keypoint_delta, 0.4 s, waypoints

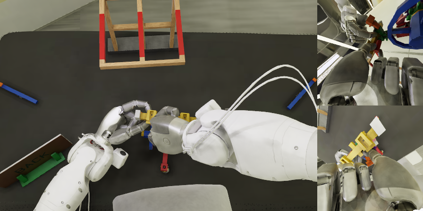R 24 804 212, 0 84 54, 99 6 -8, 10, tips -44 -82 192, -43 -99 194, -28 -73 100, -8 -77 94, 10 -85 84. L -25 810 243, 95 -31 0, 7 21 98, 13, tips -45 82 191, -45 104 189, -28 77 99, -7 79 94, 11 85 83. Camera 1015, 0 95 32, 100 0 0

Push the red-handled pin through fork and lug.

R499500499509502497488501499t500500500i500500500m500500500 L509501498498497487500502513t500500500i500500500m500500500r500500500
